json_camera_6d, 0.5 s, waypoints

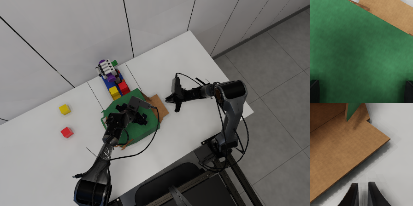R 72 -17 1071, -77 17 62, 13 -91 40, 7. L -90 47 933, 22 -8 97, 87 47 -16, 77. Camera 1038, 0 -31 -95
{"right": {"position": [0.072, -0.017, 1.071], "rotation": [-0.628, -0.388, -0.674, 0.126, -0.906, 0.404], "gripper": 0.007}, "left": {"position": [-0.090, 0.047, 0.933], "rotation": [0.446, -0.878, -0.173, 0.868, 0.471, -0.157], "gripper": 0.077}}

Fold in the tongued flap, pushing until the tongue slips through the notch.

{"right": {"position": [0.064, -0.017, 1.066], "rotation": [-0.520, -0.727, -0.448, 0.371, -0.665, 0.648], "gripper": 0.020}, "left": {"position": [-0.093, 0.067, 0.954], "rotation": [0.457, -0.885, -0.096, 0.865, 0.467, -0.183], "gripper": 0.078}}
